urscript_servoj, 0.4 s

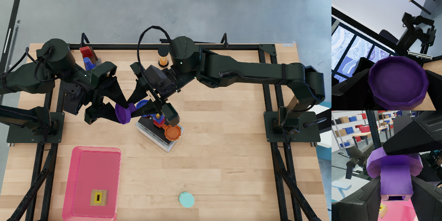R joints -6 104 98 -4 -41 -1, -43 82 373, -55 82 -14, 83 54 -13, 26. L joints 16 65 60 1 52 63, -52 103 383, -61 -79 -6, -37 35 -86, 56. Camera -226 -8 932, 31 0 -95, 0 -100 -1
servoj([-0.0996, 1.8130, 1.7071, -0.0656, -0.7139, -0.0161]) # right
rq_move(173) # right
servoj([0.2744, 1.1298, 1.0392, 0.0162, 0.9101, 1.1014]) # left
rq_move(76) # left

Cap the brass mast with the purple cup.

servoj([-0.1015, 1.8130, 1.7070, -0.0660, -0.7138, -0.0160]) # right
rq_move(136) # right
rq_move(207) # left
